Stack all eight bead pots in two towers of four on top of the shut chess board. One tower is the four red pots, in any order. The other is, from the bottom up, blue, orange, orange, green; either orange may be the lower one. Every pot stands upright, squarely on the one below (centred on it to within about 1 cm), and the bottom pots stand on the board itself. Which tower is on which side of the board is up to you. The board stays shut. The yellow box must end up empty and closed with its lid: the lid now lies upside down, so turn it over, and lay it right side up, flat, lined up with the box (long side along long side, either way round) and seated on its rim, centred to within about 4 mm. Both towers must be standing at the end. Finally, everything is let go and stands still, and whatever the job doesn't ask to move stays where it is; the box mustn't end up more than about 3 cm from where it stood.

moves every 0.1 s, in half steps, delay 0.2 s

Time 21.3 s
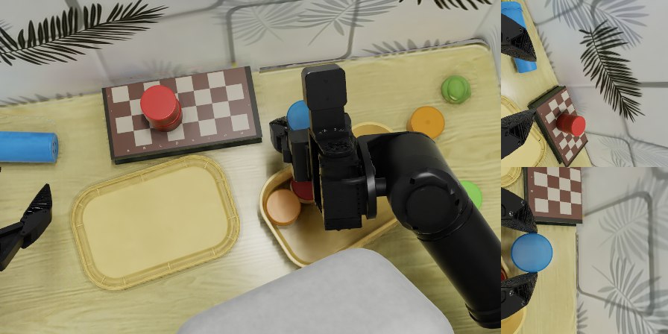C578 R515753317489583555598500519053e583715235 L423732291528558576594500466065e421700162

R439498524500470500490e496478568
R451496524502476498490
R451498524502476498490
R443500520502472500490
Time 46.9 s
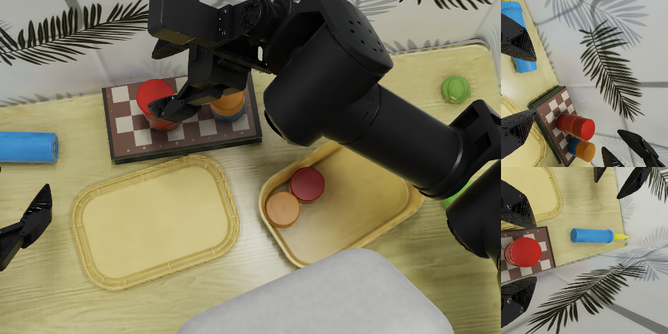C578 R465725321435576504506500600062e567695273 L423732291528558576594500466065e421700162

hold
hold
R501502496e501504496
R502508490499498506500e503518482
R505518483498498510500e509538463
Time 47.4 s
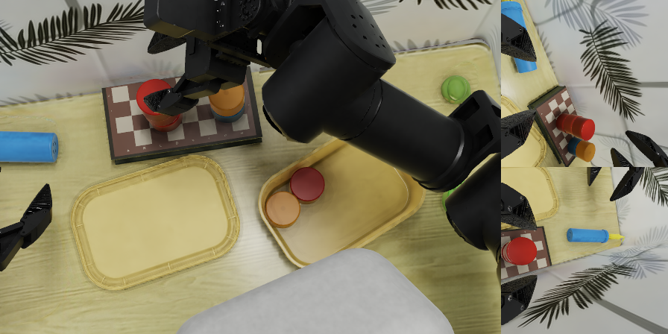C578 R464723321434575504505499600061e566695273 L423732291528558576594500466065e421700162

R514534476498498510500e514552444
R526544468498498510500e519562426
R540554460498500510500e523566407
R555566453499502508500e528566391
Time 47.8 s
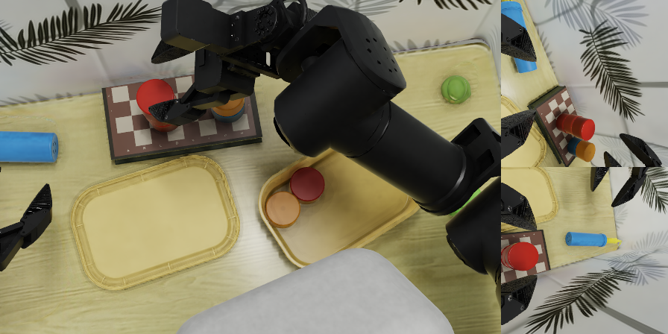C578 R467727317429571503503499600061e569703263 L423732291528558576594500466065e421700162

R573576446500502502500e530558379
R588582439499502496500e531548372
R598586430498502489500e532536370
R603586423497502485500e532522370
